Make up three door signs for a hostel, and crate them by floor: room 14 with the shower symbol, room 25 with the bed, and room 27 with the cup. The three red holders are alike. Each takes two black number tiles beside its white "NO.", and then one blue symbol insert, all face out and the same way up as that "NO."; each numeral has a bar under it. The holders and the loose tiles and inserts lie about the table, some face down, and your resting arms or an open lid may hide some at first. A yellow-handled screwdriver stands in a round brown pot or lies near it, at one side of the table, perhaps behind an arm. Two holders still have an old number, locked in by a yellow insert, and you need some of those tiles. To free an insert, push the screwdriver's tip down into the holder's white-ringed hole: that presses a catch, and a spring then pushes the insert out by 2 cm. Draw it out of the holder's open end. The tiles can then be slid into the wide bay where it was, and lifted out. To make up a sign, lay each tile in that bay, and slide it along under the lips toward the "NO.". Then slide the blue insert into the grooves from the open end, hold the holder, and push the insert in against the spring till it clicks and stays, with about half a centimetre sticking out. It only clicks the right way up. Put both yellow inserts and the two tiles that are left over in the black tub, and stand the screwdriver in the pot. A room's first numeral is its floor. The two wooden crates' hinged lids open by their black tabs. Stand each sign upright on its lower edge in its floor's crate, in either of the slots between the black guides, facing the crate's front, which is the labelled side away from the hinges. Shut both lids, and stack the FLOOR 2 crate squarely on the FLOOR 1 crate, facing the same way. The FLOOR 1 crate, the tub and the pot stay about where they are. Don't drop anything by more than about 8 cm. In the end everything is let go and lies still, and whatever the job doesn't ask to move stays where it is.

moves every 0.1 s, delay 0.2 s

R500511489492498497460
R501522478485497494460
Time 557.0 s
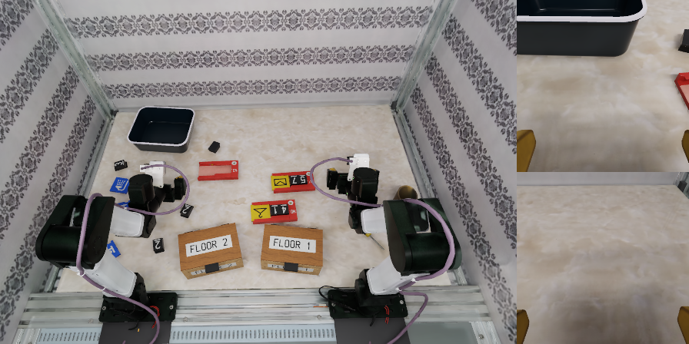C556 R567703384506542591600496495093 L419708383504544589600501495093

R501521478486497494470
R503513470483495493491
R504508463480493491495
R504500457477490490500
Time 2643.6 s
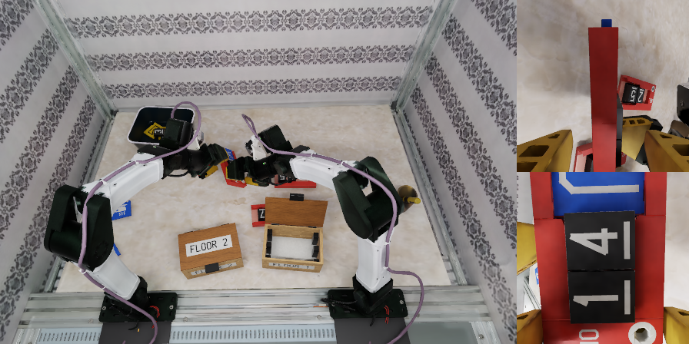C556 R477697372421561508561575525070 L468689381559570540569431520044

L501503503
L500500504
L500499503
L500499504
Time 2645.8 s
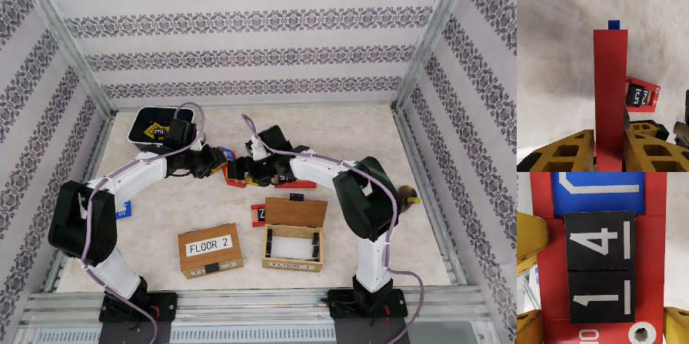C556 R477697372421561508561575525070 L469691382558572539570432521016

R500500500500500500522
R500500500500500500522
R500500500500501499515
hold
R501502501
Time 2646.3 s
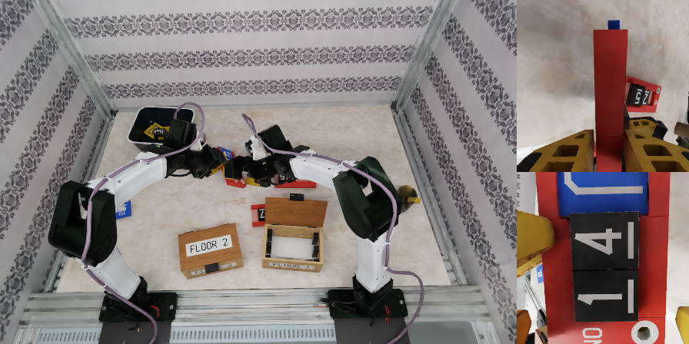C556 R477696372421561508561576525090 L469691382557572539570432522016

R502502501
R510499498499501498500
R519497496498500497500
R527490494498500497500
R531488493498500497500
R529489491498499497500
R523496488497498497500
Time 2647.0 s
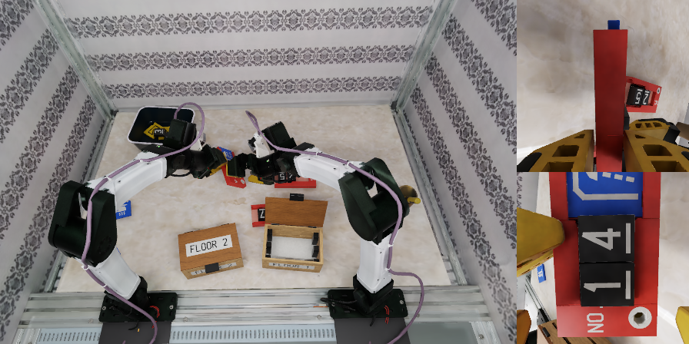C556 R482691373421561510561575526091 L469691382557572539570432522016

R519501487498499497500
R516504489499501497500
R513506489498501497500
R508513490497501497500
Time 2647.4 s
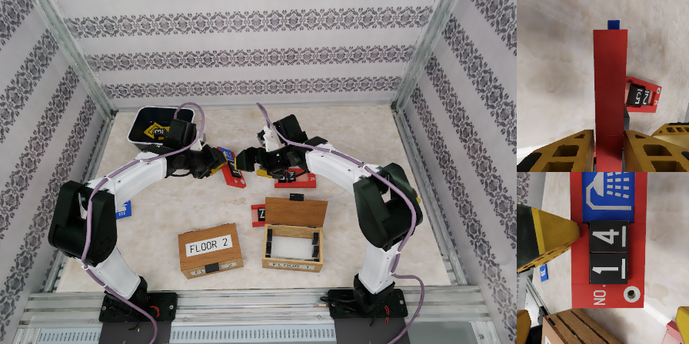C556 R487686373421560513561574529091 L469691382557572539570432522016

R504519492496500496500
R502523492495500496500
R499523492495500496500
R498525493495500496500
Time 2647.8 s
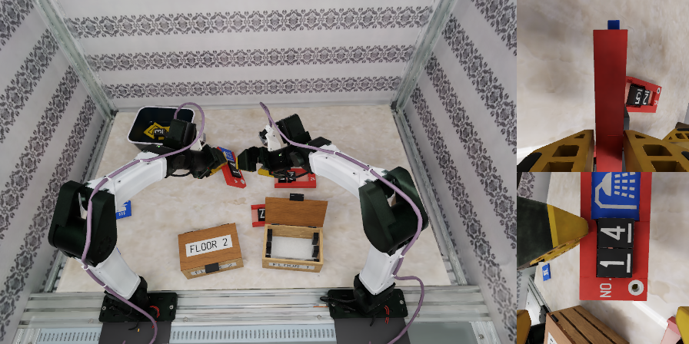C556 R488684372421560514561574530091 L469691382557572539570432522016

R497525493495500496500
R498525494495500496500
R499525495495501496500 L501498501
R500525496495501496500 L501498501
R501525496495501496500 L501498501
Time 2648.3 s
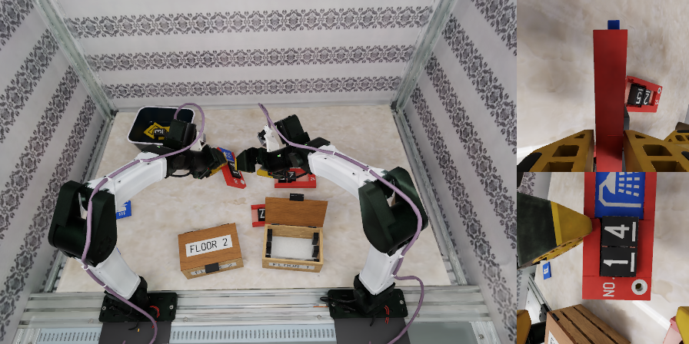C556 R487684371421560513561574530091 L469691382557572539570432522016

R501525496495501496500 L501498501
R501524497495501497500
R501520498496501497500
R500511499
R500502500
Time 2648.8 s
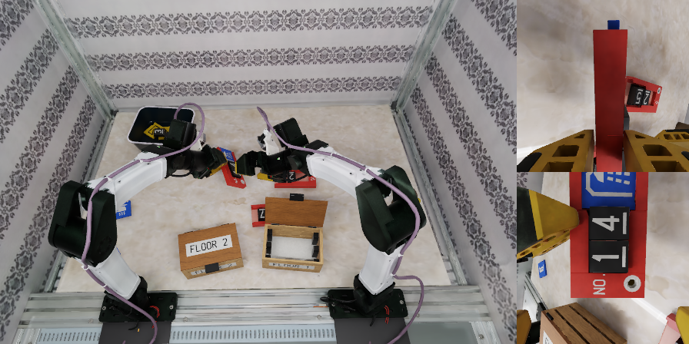C556 R487689370422562511562573528091 L469691382557572539570432522016

R499498501
hold
hold
hold
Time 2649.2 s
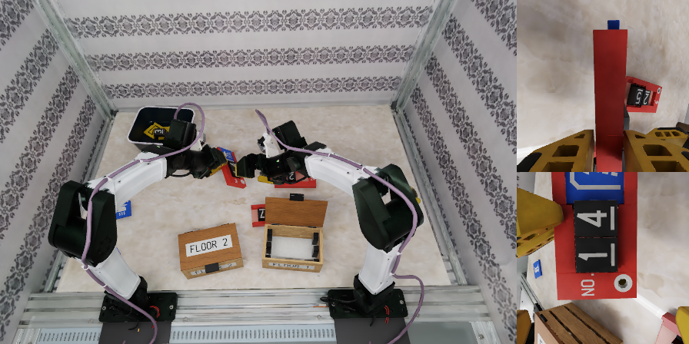C556 R487691370423563511563573526091 L469691382557572539570432522016

R493500503499500502500
R485503505498500504500
R481506505498499504500
R480506505498499503500
R481501505500499503500
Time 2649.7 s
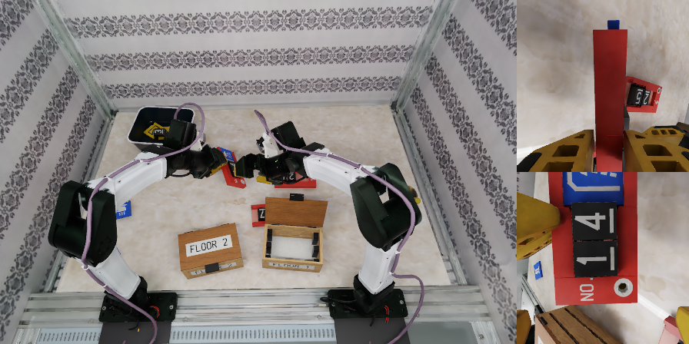C556 R485693370423563510563573525091 L469691382557572539570432522016

R483495507501499504500
R487491508502499504500
R489492508502499503500
R489494506502499503500
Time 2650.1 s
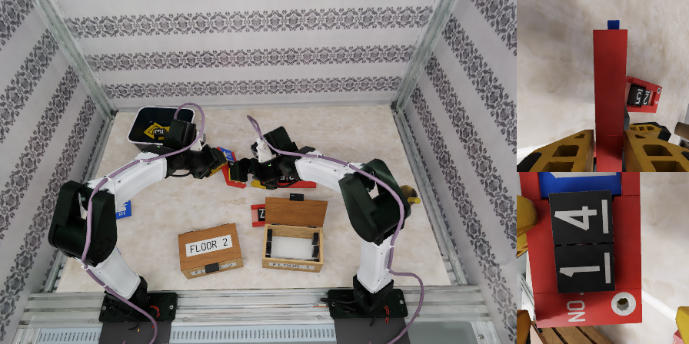C556 R481697370423563508563574523091 L469691382557572539570432522016

R488496505502499502500
R488497504
R489496504
R492494506
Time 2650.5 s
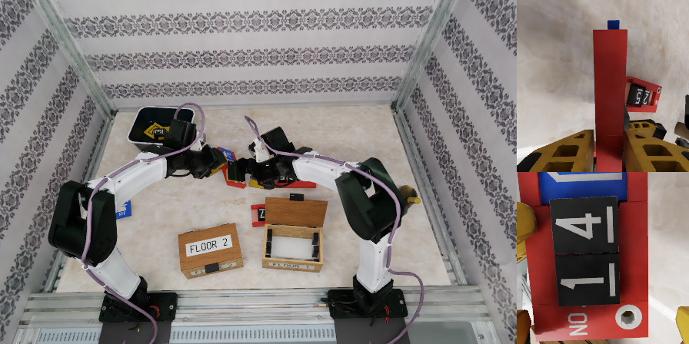C556 R479698370422563507562575523091 L469691382557572539570432522016

R494492507
R495492507
R496492507
R496494506
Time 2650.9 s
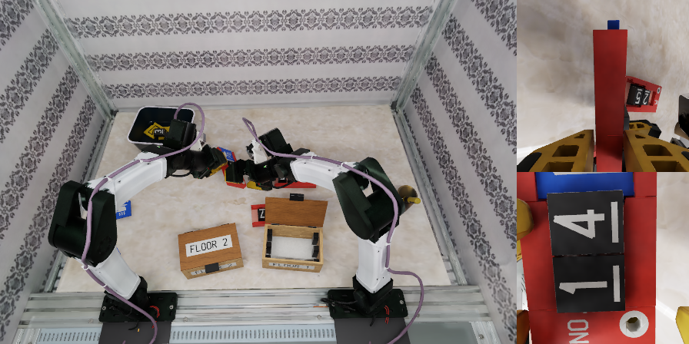C556 R478698370422562507562575524091 L469691382557572539570432522016

R498496503
R499499501
hold
hold
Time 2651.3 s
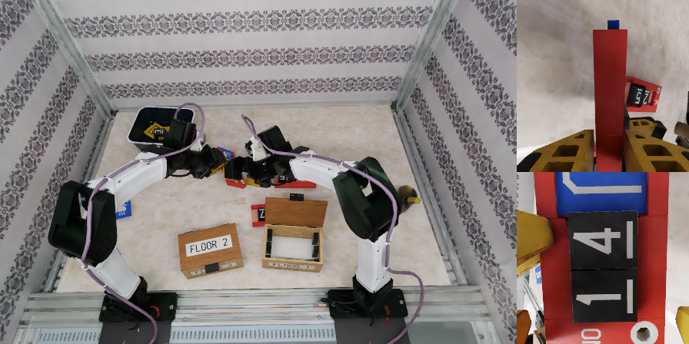C556 R477697371421561508561575525091 L469691382557572539570432522016

R500500500499499500469
R500500500499499500469
R500500500499499500484
R500500499499499500490
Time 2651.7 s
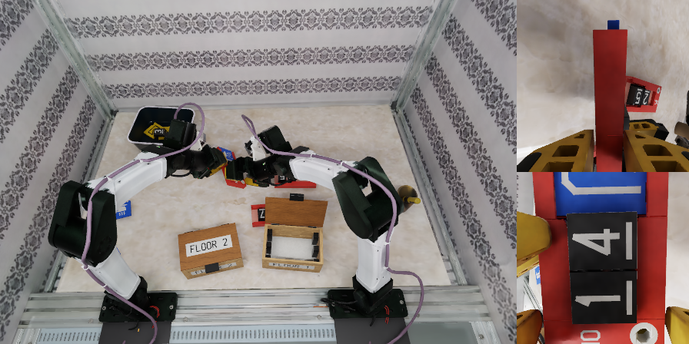C556 R477697372421561509561575525073 L469691382557572539570432522016

R500499499499499500490
R500499498499499500490
hold
R500500498
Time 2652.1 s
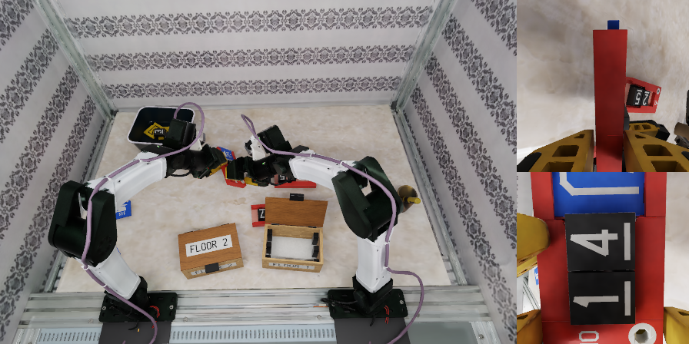C556 R477697372422561509561575525070 L469691382557572539570432522016

R500501498 L501501499500500500522
R500501498 L501501499500500500522
R500500498 L500501499500500500515
R499495499 L497505497
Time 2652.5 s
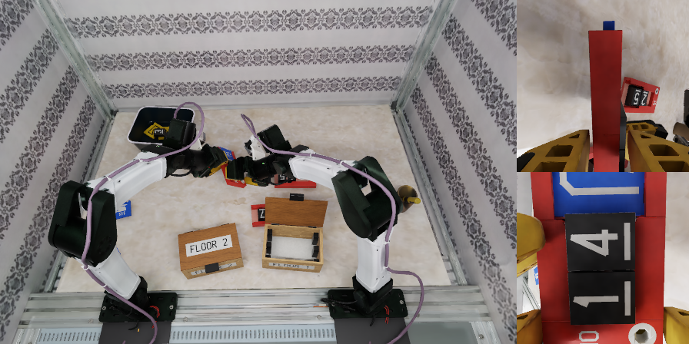C556 R477698372422563507562575524070 L470690383559570540569431520036

R499495499 L497505498
R500495499 L497505498
R500496499 L490502491496500502500
R499496499 L483499484494500502500
R508491500 L475490478493500503500
R514487501501501501490 L471484475494500503500
R519484501 L470485475494500504500
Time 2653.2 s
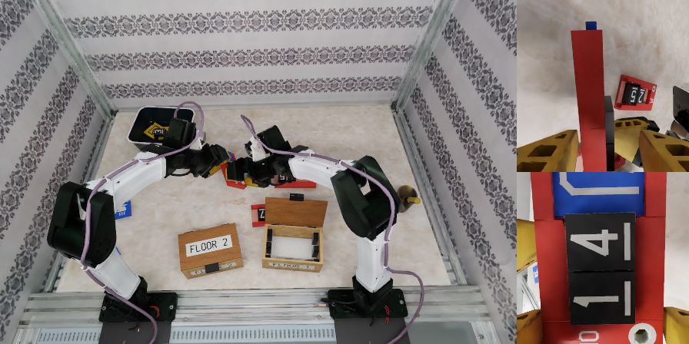C556 R477698371422562507562575524070 L469689381559571539569431521037

R510487502503501501490 L477488484495500504507
R501489501504501501490 L483492493495500504507
R493493500505500501490 L487494499496500504505
R491495501505500501490 L488496500496500504500
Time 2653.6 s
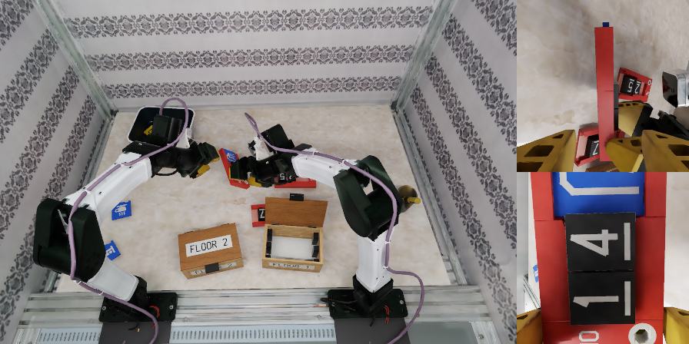C556 R480698372422563506563575521070 L463681377558571539569431523043

R493495502505500501490 L492505499496500503500
R496495504505501501490 L495512498495500503500
R498495507505502501490 L497517498495501503500
R498495507505502501490 L500519499495501503500
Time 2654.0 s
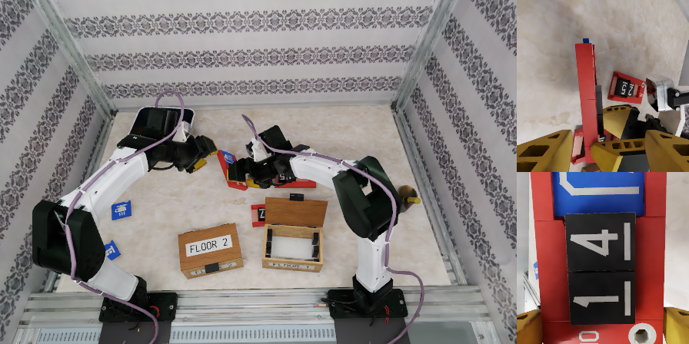C556 R478698370422563505562575522070 L462677379558571541569431522044

R498495507505502501490 L501521500495501503500
R498495507505502501490 L500521501495500503500
R498496506505502501490 L500519501496500503500
R499497505504502501490 L499516500497500503500
R500498503 L499516499496500503500
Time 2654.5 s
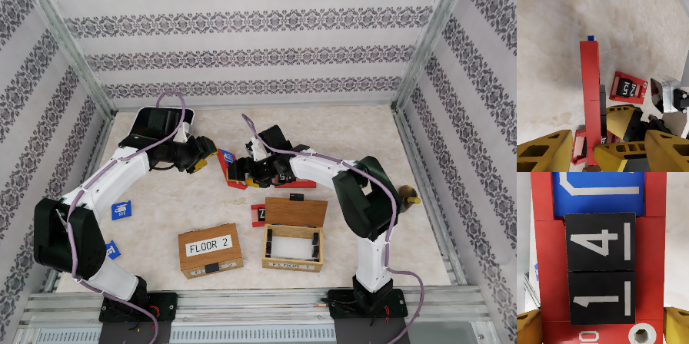C556 R478697371422562506562575523070 L462678379558571540569432522044

L498517499496500503500
R502500498 L498517499496500503500
R502500498 L498515499496500503500
R501498498 L497512498497500502500
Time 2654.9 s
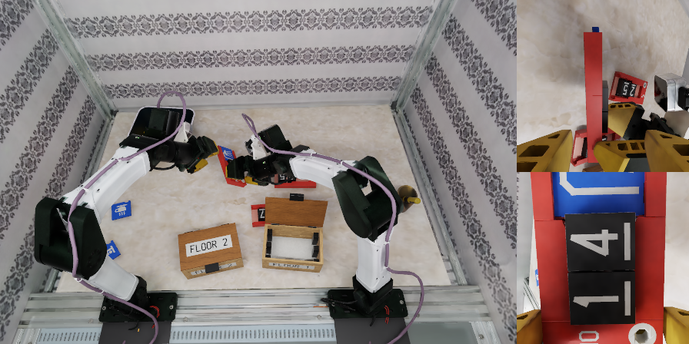C556 R477697372422561509562575524070 L462679379558572539570432523044

R500496499 L497508498
R500496499 L497506498
R500496499 L497505498
R500497499 L497505498
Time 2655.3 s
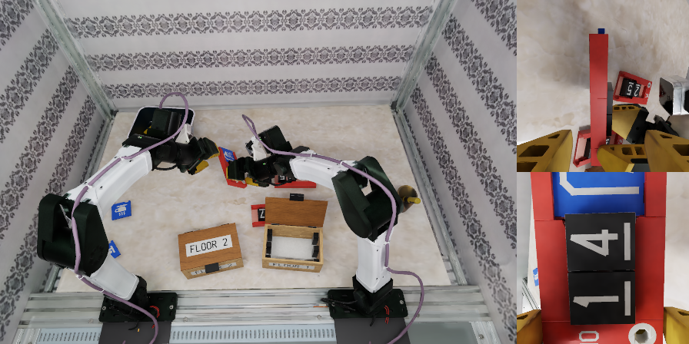C556 R478697372422562509562575524070 L462681379557573538570433524044

L498504499
L498503499
L498502499
L498501499
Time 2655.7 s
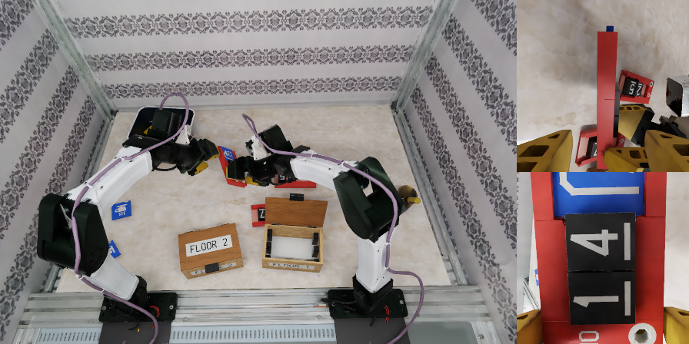C556 R478696372422561509561575525070 L462681379557573538570433524044

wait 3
L506502505503499499500
L512504511506499497500
L515509512506499497500
L518508512505500496500
L517506511505499496500
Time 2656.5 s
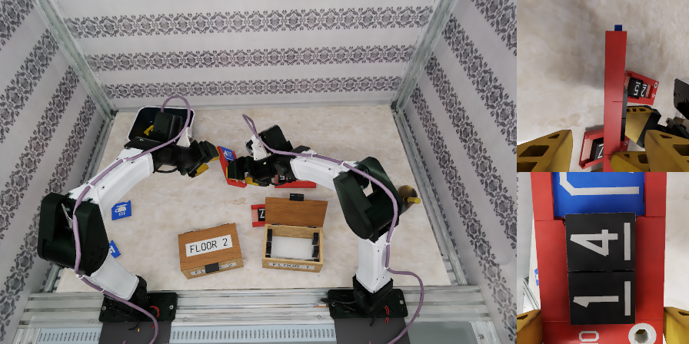C556 R478696372422561509562575525070 L463685379556573538571434523044

L514503511504499496500
L511499509504499497500
L510498509503499497500
L510499508503499497500
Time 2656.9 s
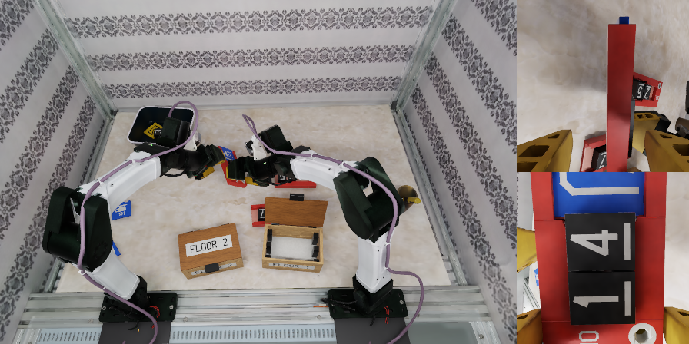C556 R478696372422561509562575525070 L466689380557573538571433522044

L510501507502499497500
L510503506
L510503505501499498500
L508500505
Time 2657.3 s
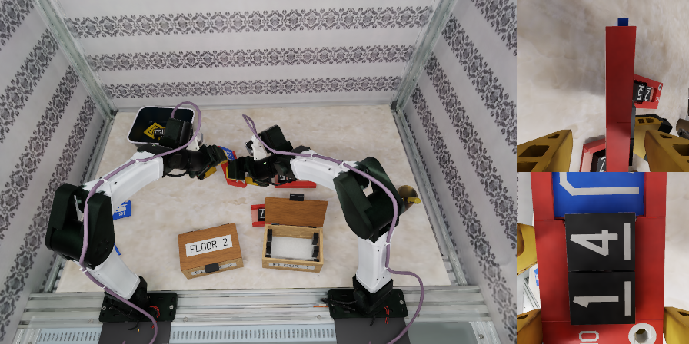C556 R478697372422561509562575525070 L467691381557573538571433521044

L507497506502499498500
L506495506502498498500
L506494506502498497500
L506494506502498497500
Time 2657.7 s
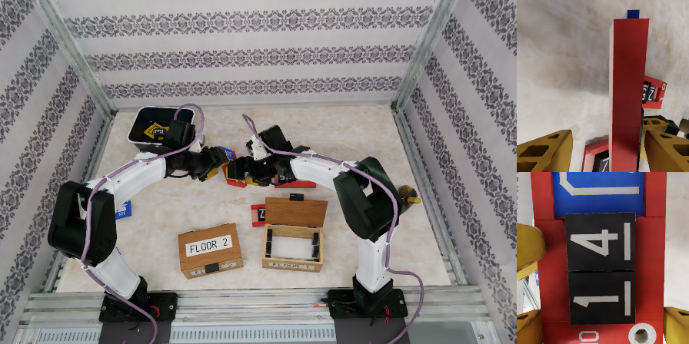C556 R478697372422561509562575525070 L468692381557573537572434522044

L506494506502499497500
L505495505502499498500
L504496504
L503496503
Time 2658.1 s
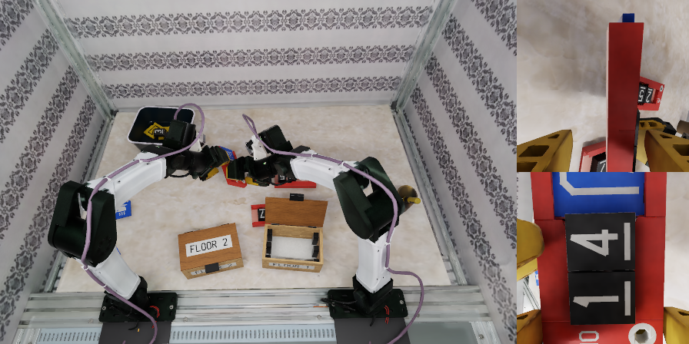C556 R478697372422561509562575525070 L469692381557572538571433522044

L501496503
L500497502
L500497502
L500498502
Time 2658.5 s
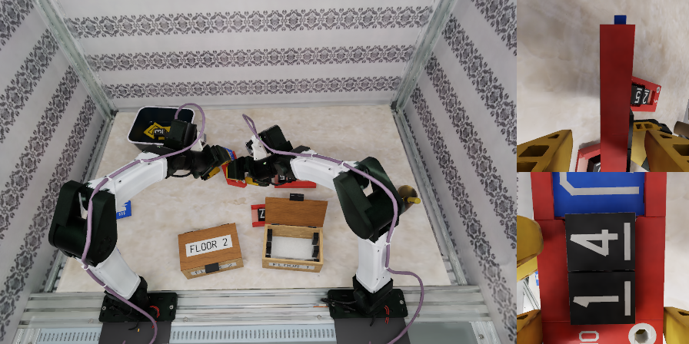C556 R478696372422561509562575525070 L469691382558572539570432522044

L500497501
L500497501
L500497501
L500497501
L500497501
L500498501
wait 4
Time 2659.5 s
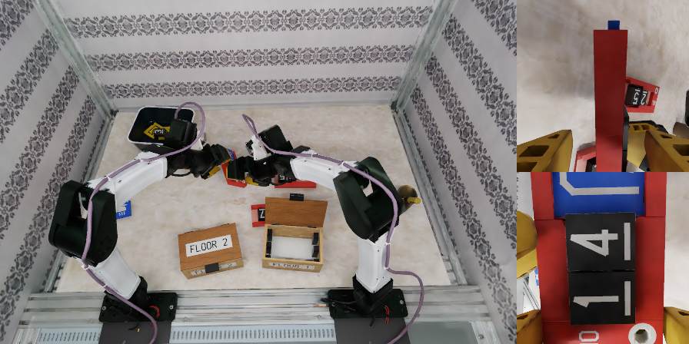C556 R478697372422561509562575525070 L470691382558571539570432521044

L499500499500500500464
L499501499500500500464
L499501499500500500481
L499500499500500500493
L500500499500500500493
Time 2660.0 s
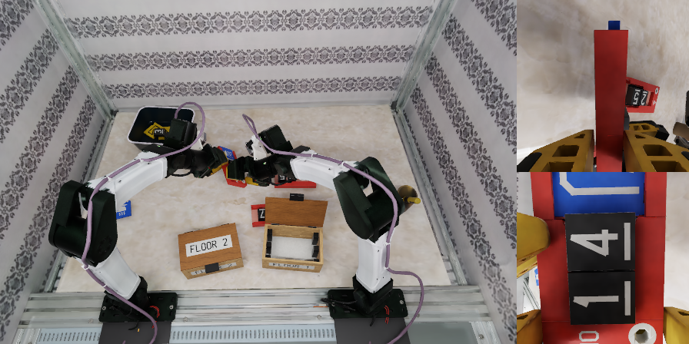C556 R478697372422561509562575525070 L470691382558571539570432521016

L500500499500500500493
L500500499
hold
R500500500500500500522
R500500500499500500522
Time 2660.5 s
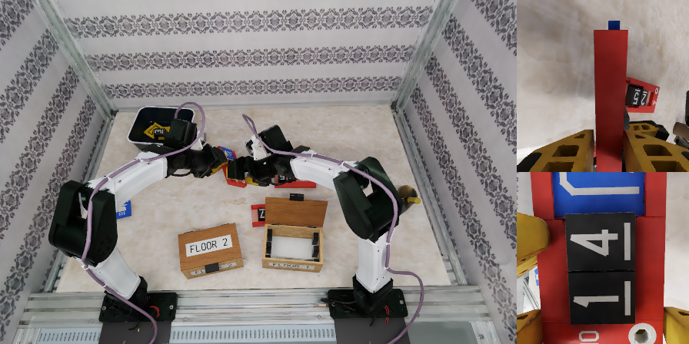C556 R478697372422561509562575525070 L470691382558571539570432521016

R501500500499500500515
hold
hold
hold
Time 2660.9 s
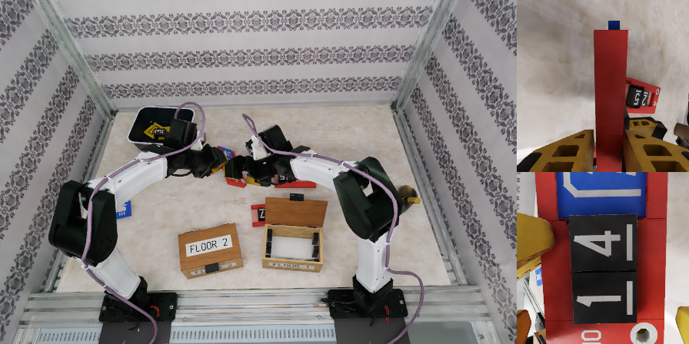C556 R477696372421561509561575525090 L469691382557572540570432522016

R510499497498499498500
R519496494497499497500
R528489493497499497500
R532482494
R532481495500500498500
R525489493499500497500
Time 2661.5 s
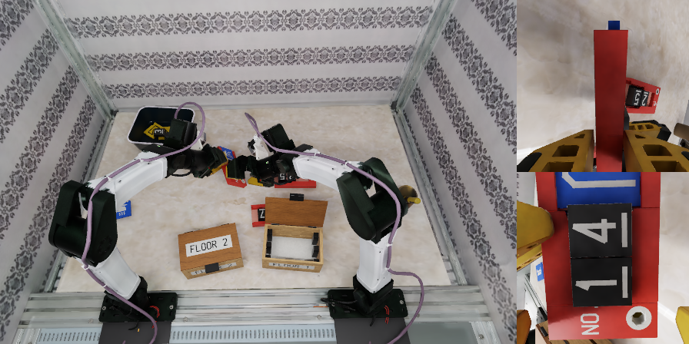C556 R481694371421561508561575524090 L469691382557572540570432522016

R521495492500500496500
R519499492501502496500
R517501494501502496500
R511505496500502496500
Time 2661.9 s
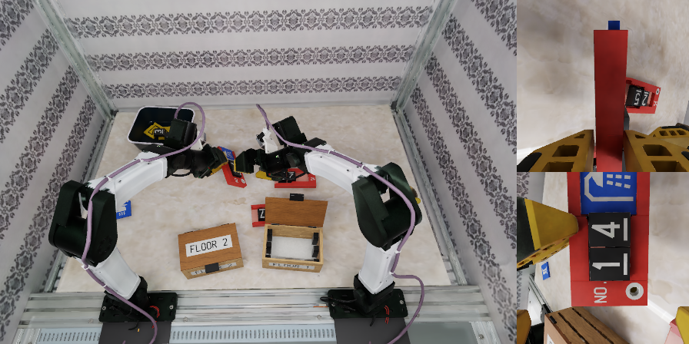C556 R487687371421561511561575527090 L469691382557572540570432522016

R505508499500501496500
R503512499499501496500
R501514499499501496500
R499515499499501496500
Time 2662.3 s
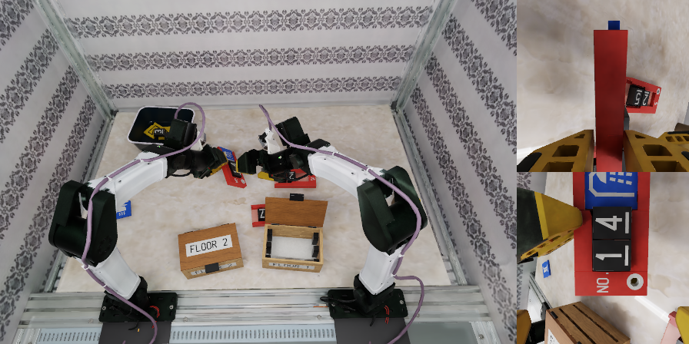C556 R487686370421560511561575527090 L469691382557572539570432522016

R499516499499501496500
R500516500499501496500
R501515502499502496500
R502515503499502496500
R502515503499502496500
R502515503499502496500
R502515502499502497500
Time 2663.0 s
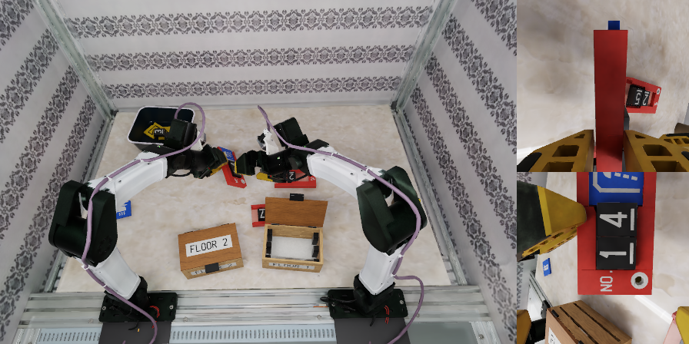C556 R487686370421561511561574528090 L469691382557572539570432522016

R502514501498502497500
R502511501
R500504501
hold
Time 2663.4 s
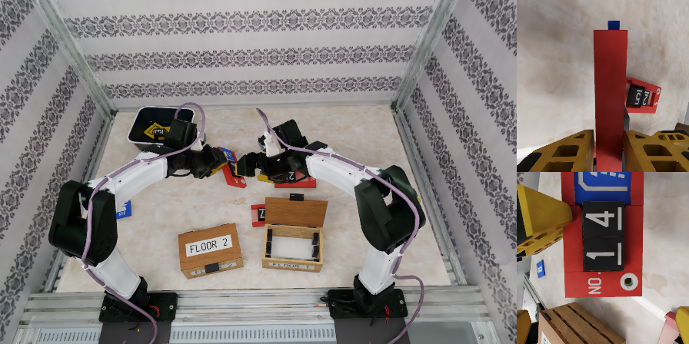C556 R487689370423563511563573526090 L469691382557572539570432522016

hold
hold
hold
hold
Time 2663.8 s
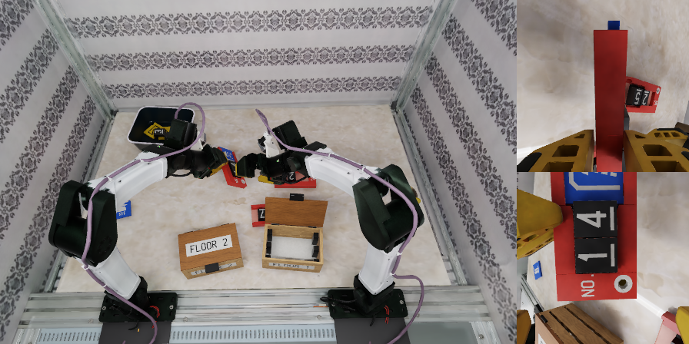C556 R487691370424563511564573525090 L469691382557572539570432522016

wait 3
R493500502499499502500
R486502504498499504500
R481506505498498504500
R479505506499498504500
R481499507500498505500
R483495507501498505500
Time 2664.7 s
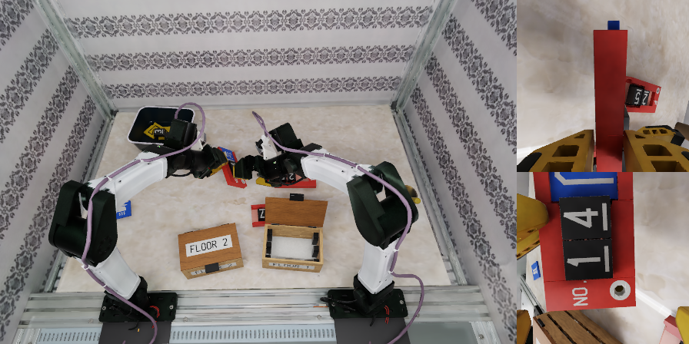C556 R484695370424564509564573522090 L469691382557572539570432522016

R487492507502498505500
R488494505502498504500
R488496503501498504500
R488497503501498503500
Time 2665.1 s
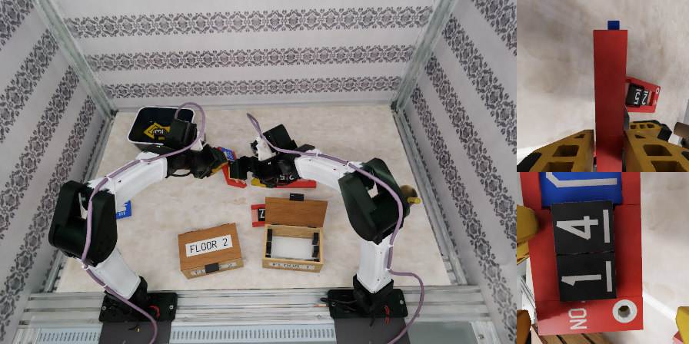C556 R481696371423564508564574522090 L469691382558572539570432522016

R488498503501498503500
R490497504501498503500
R492495504502499503500
R493493504502499503500
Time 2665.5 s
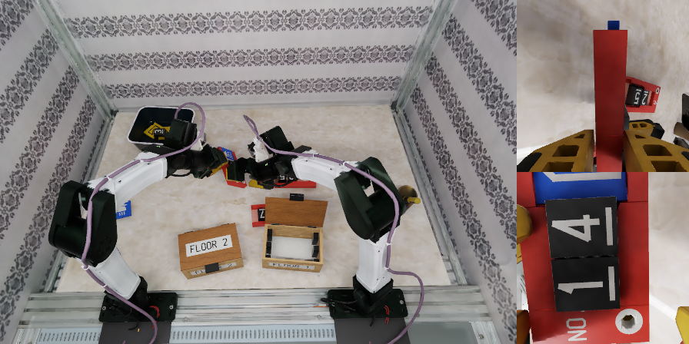C556 R479698370423564507563574522090 L469691382558572539570432522016

R494492504502499503500
R495493504502499503500
R495493504502499503500
R496494504
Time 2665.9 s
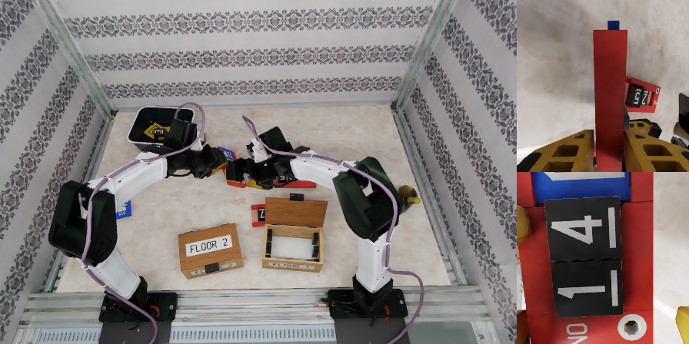C556 R479698371423563507563574523090 L469691382558572539570432522016

R497495502
R498497500
hold
hold
